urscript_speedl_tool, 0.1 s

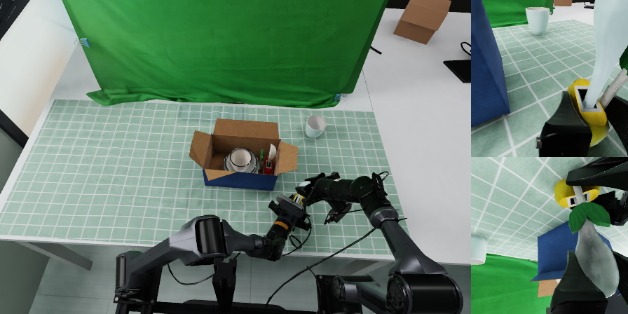R 235 804 385, -45 77 45, -75 -6 -66, 37. L 234 911 379, 52 34 78, 83 0 -55, 42. Camera 938, 2 85 52, 100 -3 0

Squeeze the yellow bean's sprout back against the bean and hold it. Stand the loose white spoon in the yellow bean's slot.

speedl(in_tool([0.023, -0.001, 0.025, 0.00, 0.00, 0.00]), a=5) # right
rq_move(176) # right
speedl(in_tool([0.000, 0.000, 0.000, 0.00, 0.00, 0.00]), a=5) # left
rq_move(165) # left
